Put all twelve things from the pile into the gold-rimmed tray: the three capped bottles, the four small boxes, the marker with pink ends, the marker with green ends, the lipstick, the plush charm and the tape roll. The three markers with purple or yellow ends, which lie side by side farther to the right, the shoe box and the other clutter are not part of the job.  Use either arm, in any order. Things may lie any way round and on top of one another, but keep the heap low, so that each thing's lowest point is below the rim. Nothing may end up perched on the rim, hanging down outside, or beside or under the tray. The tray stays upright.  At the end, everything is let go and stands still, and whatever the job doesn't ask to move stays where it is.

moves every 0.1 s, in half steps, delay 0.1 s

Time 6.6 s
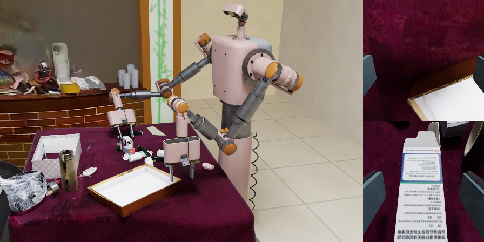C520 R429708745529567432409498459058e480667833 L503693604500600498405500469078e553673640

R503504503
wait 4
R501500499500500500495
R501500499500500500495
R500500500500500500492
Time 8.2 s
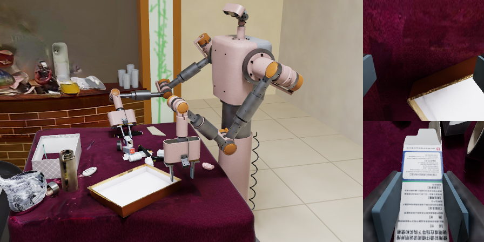C520 R430708745530567432409499459028e480668833 L503693604500600498405500469078e553673640

R499500501500500500492
R500500500500500500495
R500488500500500500495
R500476500500500500506
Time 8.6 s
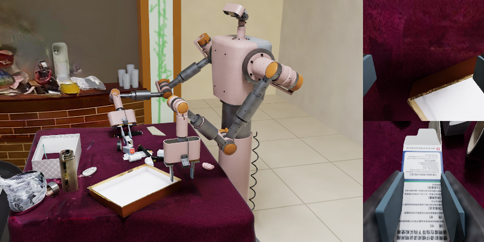C520 R430708745530567432409499459027e480667833 L503693604500600498405500469078e553673640

R501448493500504503500
R503426486500508503500
R513422452500514503500
R522430422500518503500
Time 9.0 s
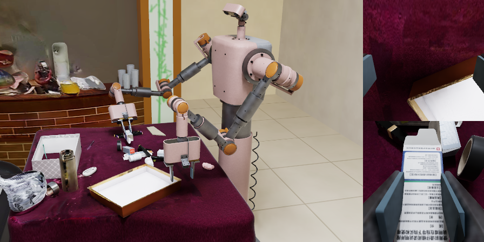C520 R431697742526567431406500465027e480668832 L503693604500600498405500469078e553673640

R530454396499516504500
R536478385499516504500
R537492380497518503500
R540496378497518503500
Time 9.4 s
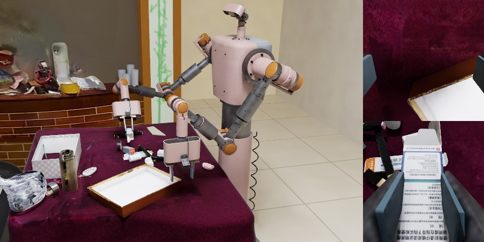C520 R436689722515568428402499479027e484670823 L503693604500600498405500469078e553673640

R541500379496516501500
R540498380496516501500
R539498382496518501500
R540498378496516501500
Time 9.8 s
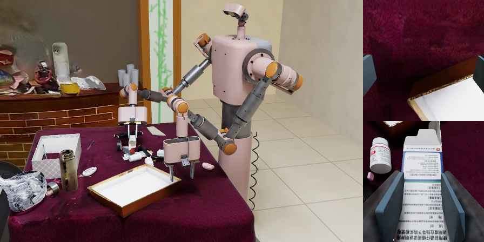C520 R443689697504566425400498493027e491673809 L503693604500600498405500469078e553673640

R540500380496516501500
R541498379494518500500
R540498380493518502500e519484440
R539500382493516502500e510478443
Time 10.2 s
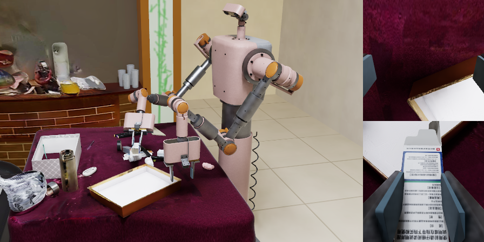C520 R451688672493563422400498508027e498672794 L503693604500600498405500469078e553673640

R536506390494512503500
R535512397494512500500
R529528417494512500500
R525540430494512500500e505482469
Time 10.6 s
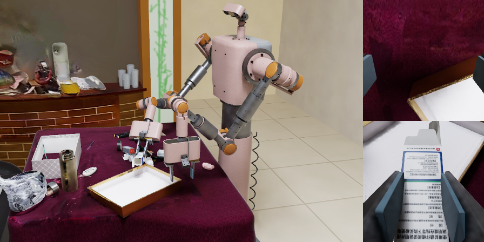C520 R457690650484559421402499519027e502668783 L503693604500600498405500469078e553673640

R517546453494510500500e487486490
R508554472497506503500
R504550487
R503542494500502500500
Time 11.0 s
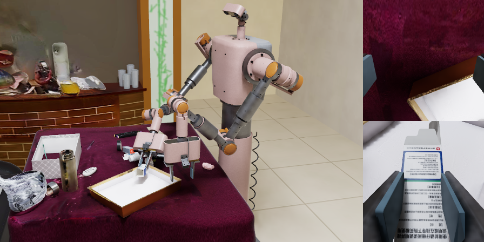C520 R460700642479556420403500526027e502666779 L503693604500600498405500469078e553673640

R501528499
R501520499
R500510500499502501514
R500504500499502501514e480494509
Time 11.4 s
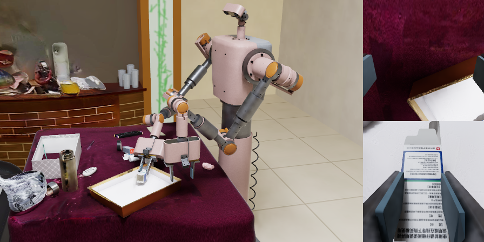C520 R460705641478556420404500527031e502666780 L503693604500600498405500469078e553673640

R500502500500500500505e479492507
hold
hold
hold
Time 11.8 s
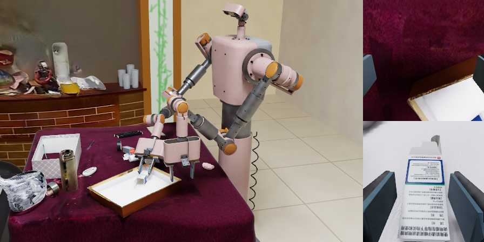C520 R461705640478555420404500527040e500665780 L503693604500600498405500469078e553673640

hold
R500486500 L500500506
R500474500 L499500513
R499448507506500500500 L495500526e511508488
R496426510507500498500 L492500537500504500500e514508486
R485414538508498500500e448478522 L491500550500508500488
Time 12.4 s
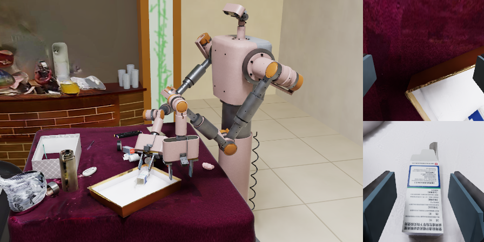C520 R461699642478558421404500527040e497664781 L501693608499600498405499468078e553673640

R479414565510500498500e439482541 L488500561500506500488
R465440594511500500500 L485500577501506499487e503506517
R463466608513500498500 L483500581501506499490e504506510
R459486618511500497500 L483502584500510500493
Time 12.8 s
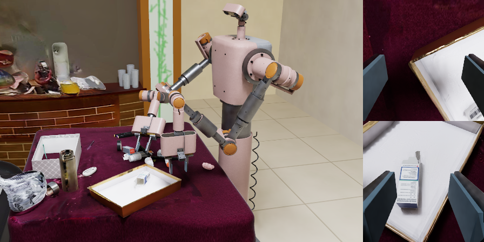C520 R457684656480564426404500526040e487661789 L499693621500600499404499471058e554674644

R459494618511500497500 L485500585500508500500
R460500617511502497500 L485500585500508500500
R460500617511502497500e487514571 L483500587501508501500e497500511
R461500618513500498500e491514567 L482500585501506501500e497498500
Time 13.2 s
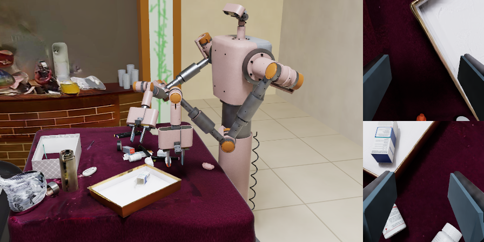C520 R448684681481571432404499527040e480663805 L496692638500600499403499476053e554674650

R461500621513500496500 L485500582500510500500
R459500618513502496500 L485500582501508499500
R460500620511502497500 L483500587501506499500
R460500620511500497500 L482502585500508500500e484490493
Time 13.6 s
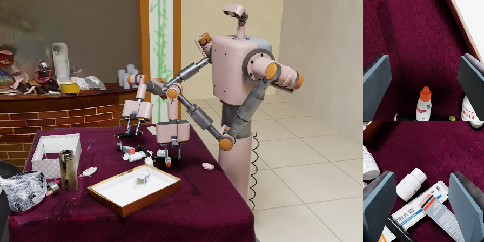C520 R441684705483577439404500526040e477664819 L493693655500600499402500480053e552673653

R461500618513502496500e496500562 L483502584500510500500e481488488
R461500618513502496500e500500558 L485504580500510500500
R461500618511502497500 L486506575500508500500
R461500615511502497500 L487512565e483486492
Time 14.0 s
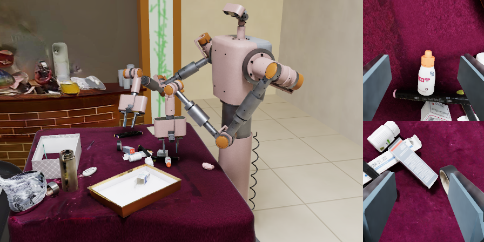C520 R433684729485583446404500526040e476663833 L490694672501600500401500485053e549671653

R464500610511500497500 L488516555500506500500e484488488
R469500590510502498500 L494520538500506500500
R475498573507502498500 L496524524
R485500550e505500518 L497520514e494496472
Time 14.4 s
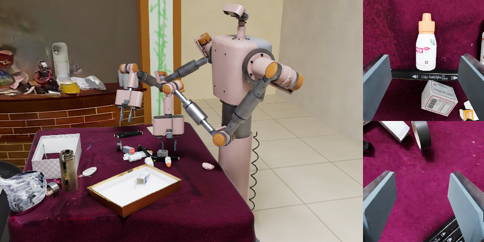C520 R426685750486587453404499526040e475661845 L487697683500600501401500488053e547669652

R491500533e506504508 L499516507e489492459
R495498514 L501508499
R497500506 L500504497
hold
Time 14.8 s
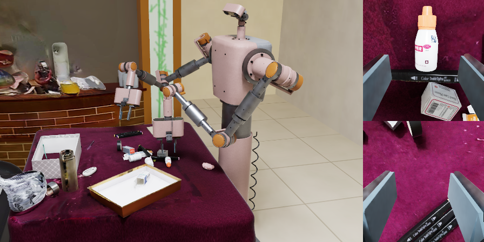C520 R425684756486588454404499526040e476661847 L487700684500600500401500488053e546669648

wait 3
L499512501
L496524504
L499542504e501500467
L500554503e503500462
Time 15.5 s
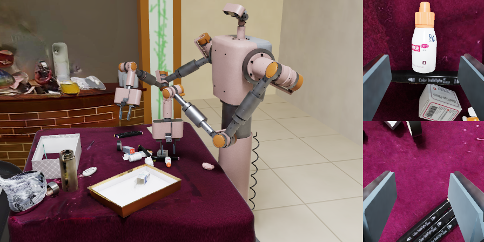C520 R425684756486588454404499526040e476661848 L486703685500600501401500488053e546669647

L500550497
L500542497
L501530499
L501520499e498496482
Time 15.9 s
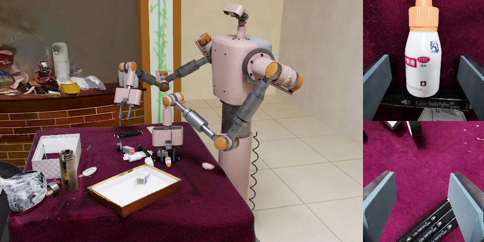C520 R425684756486588454404499526040e476661848 L486712685500600501401500488053e548670642

L500510500e494494483
hold
hold
hold
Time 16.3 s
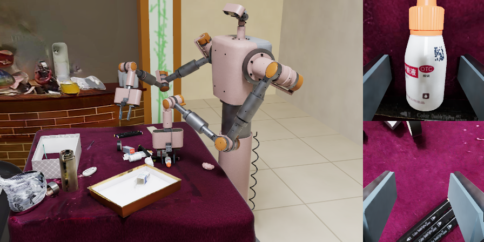C520 R425684756486588454404499526040e476661848 L487714685500600501401501488053e548670640

L500500500500502500495
L500500500500502500495
L500500500500500500492
L500500500500500500492
L500500500500500500492
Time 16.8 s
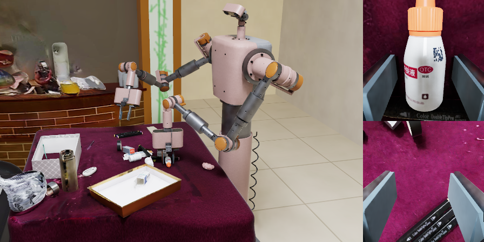C520 R425684756486588454404499526040e476661848 L486714685500600500401500489043e548670640

L500500500500500500492
L500500500500500500492
L500500500500500500492
L500500500500500500492
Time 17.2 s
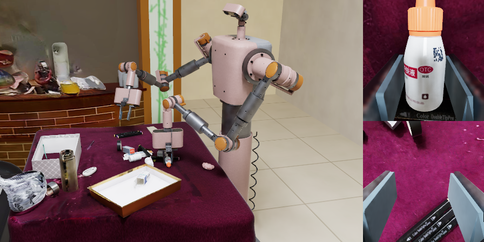C520 R425684756486588454404499526040e476661848 L486714685500600500401500489029e548670640

L500500500500500500492
L500500500500500500492
L500500500500500500492
L500500500500500500506
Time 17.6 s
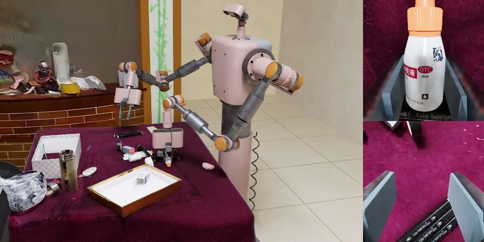C520 R425684756486588454404499526040e476661848 L486714685500600500401500489026e548670640

L500486500
L500474500
L497448492500492500500
L494426483500486500500
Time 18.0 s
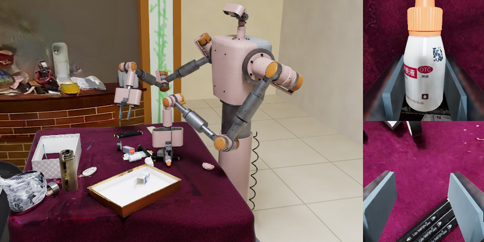C520 R425684756486588454404499526040e476661848 L486711684501600500401501487026e547669639

L482424449501482501500
L474434417501478501500
L468460392499474501500e489474437
L465480380499474501500e497476428
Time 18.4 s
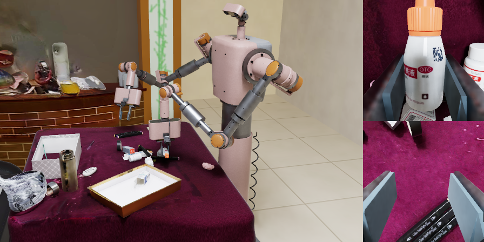C520 R425684756486588454404499526040e476661848 L483697673500600501404500474026e543664636

L466492376500474500500
L468498375500474500500
L468500378500474500500
L468500380500474500500
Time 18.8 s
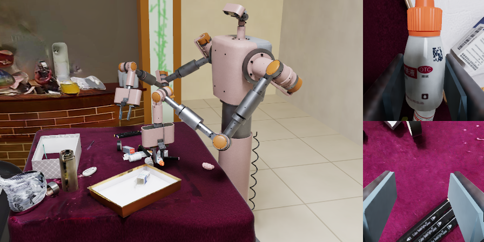C520 R425684756486588454404499526040e476661848 L476696647500600500410500456026e543660622

L471506386500476500500
L472512396500478500500
L477528411499480499500
L480538425499480499500
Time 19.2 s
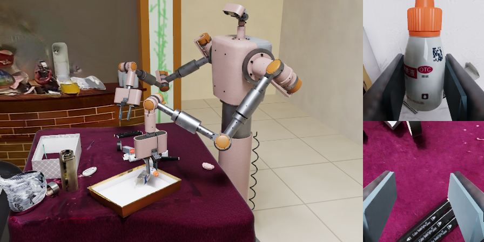C520 R425684756486588454404499526040e476661848 L470698625500600500418500442026e544657614

L489548451500484500500e508508500
L495552468500486500500e510516510
L497548486500490500500
L499542496
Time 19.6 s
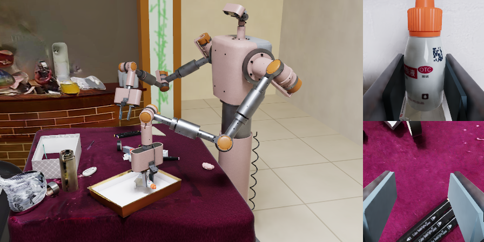C520 R425684756486588454404499526040e476661848 L468707615500600500425500433026e545657612

L500530500500498500500
L501520499
L500510500500498500514
L500504500500498500511
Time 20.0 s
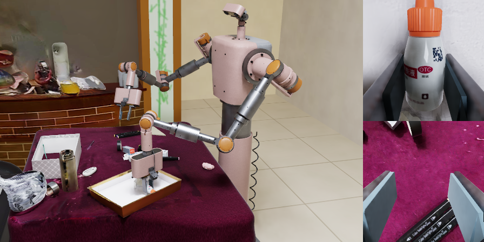C520 R425684756486588454404499526040e476661848 L467713615500600500427500432031e546659613

hold
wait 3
L500486500
L500472500500502500500
L499450518500510500500
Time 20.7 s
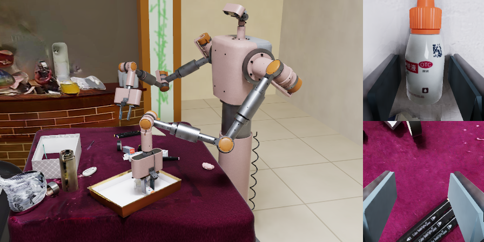C520 R425684756486588454404499526040e476661848 L467712615500600500427500432037e546658613

L498430534500514500500
L493438574500520500514
L491454605500524500514
L488476625501524501512
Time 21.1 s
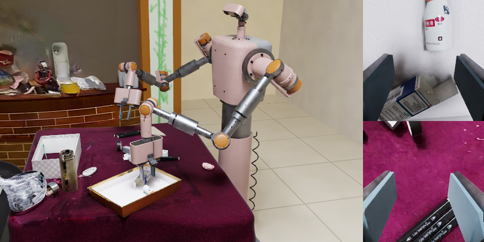C520 R425684756486588454404499526040e476661848 L466700625500600499420500440049e542656616

L491490630501524501509
L493498632500526500500
L493500632500526500500
L493500626500524500500
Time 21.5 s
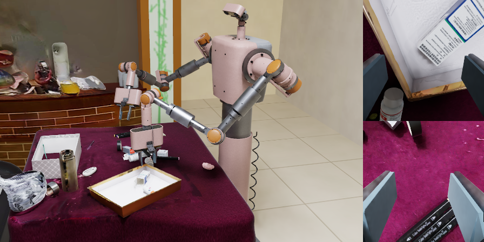C520 R425684756486588454404499526040e476661848 L465698652500600500411500455059e536655628

L493500620500524500500e473478546
L495504601500520500500e475474532
L495506581500516500500
L497510552500510500500
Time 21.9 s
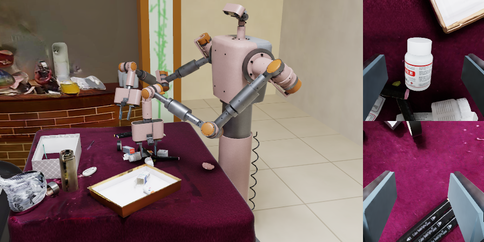C520 R425684756486588454404499526040e476661848 L464699674500600500405500469059e532652638

L499512533500506500500
L500508514e491488492
L499502504e491486486
hold
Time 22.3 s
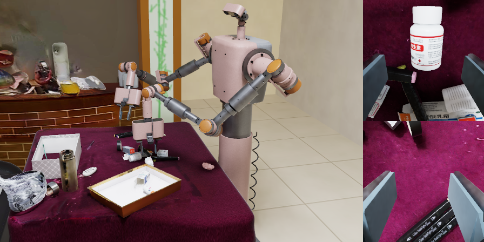C520 R425684756486588454404499526040e476661848 L464700681501600501404501473059e530651641

hold
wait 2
L501512499
L501524499
L501540499500502500500
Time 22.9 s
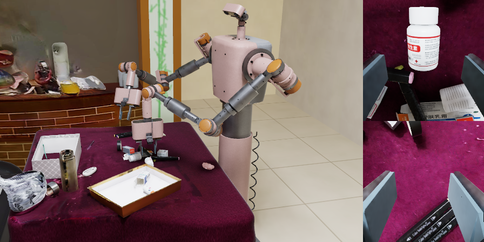C520 R425684756486588454404499526040e476661848 L463701681500600501404500473059e530650640

L500552500
L501548499499502499500e504506493
L501540499e503502491
L500528497
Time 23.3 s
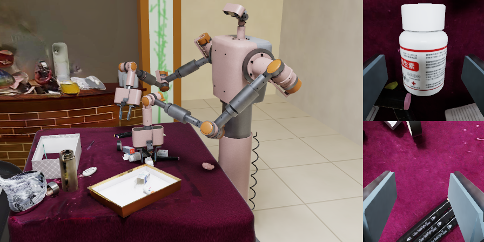C520 R425684756486588454404499526040e476661848 L463711681500600500403500475059e532652639

L501520499
L501510499
hold
hold
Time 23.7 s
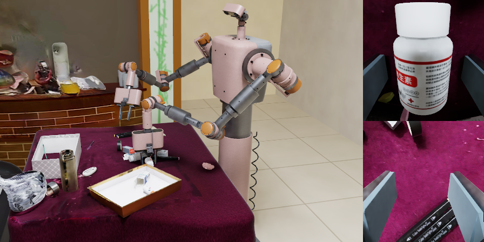C520 R425684756486588454404499526040e476661848 L463714681500600500403500474060e532653639

hold
L500500500500500500495
L500500503500500500495
L500500500500500500492
L500500500500500500492
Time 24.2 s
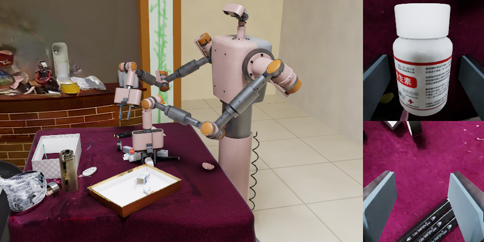C520 R425684756486588454404499526040e476661848 L463714681500600500403500474053e532653639

L500500500500500500492
L500500500500500500492
L500500500500500500492
L500500500500500500492
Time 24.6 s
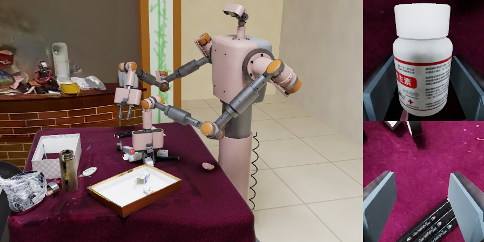C520 R425684756486588454404499526040e476661848 L463714681500600500403500474040e532653639

L500500500500500500492
L501500501500500500492
L500500500500500500495
L500488500500500500495
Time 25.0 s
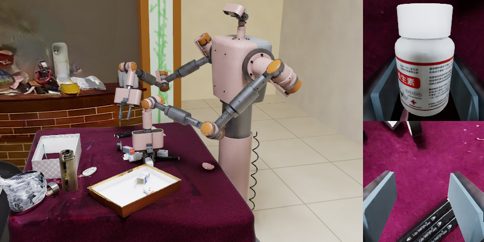C520 R425684756486588454404499526040e476661848 L463714681500600500403500474035e532653639

L500476500500500500506
L501450496500494500500
L503428486500488500500
L509428450501484501500
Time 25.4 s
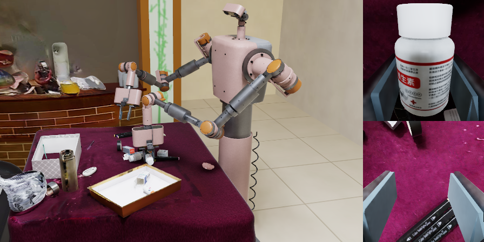C520 R425684756486588454404499526040e476661848 L464707680501600500404500472035e532652637

L517434416501480501500
L522458391500476500500
L525480385500476500500
L527494382500476500500
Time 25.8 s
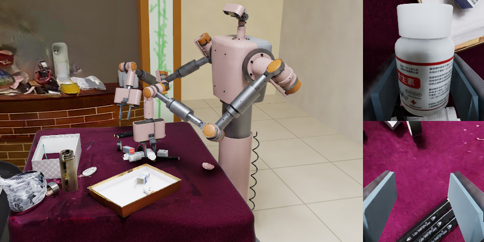C520 R425684756486588454404499526040e476661848 L467695663500600500409500458035e534652627

L526500381500476500500e544532454
L525508391500478500500e543534469
L523516401500478500500
L520530419500482500500
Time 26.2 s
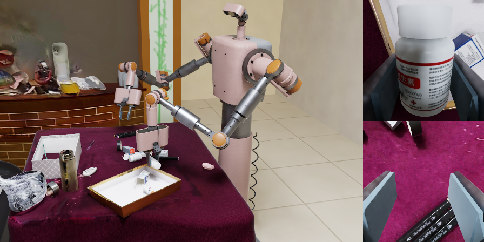C520 R425684756486588454404499526040e476661848 L472696640500600500418500443035e542657617

L517542430500484500500
L513550452500486500500e531536511
L508552469500488500500e525538529
L504548490501490499500
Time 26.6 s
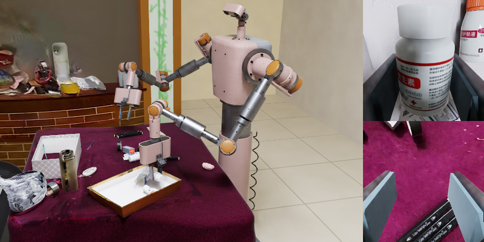C520 R425684756486588454404499526040e476661848 L475705626500600499424500435035e549662614

L503540497500494500500
L501528499
L501520499e505512518
L500510500500498500514e500510520
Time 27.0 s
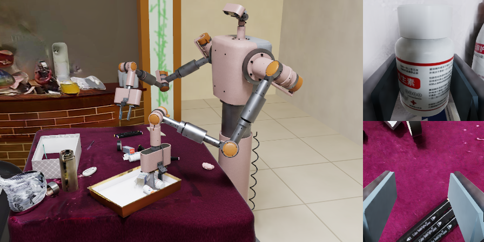C520 R425684756486588454404499526040e476661848 L475712625500600500426500432035e552665616

L500504503501498499510
hold
hold
hold
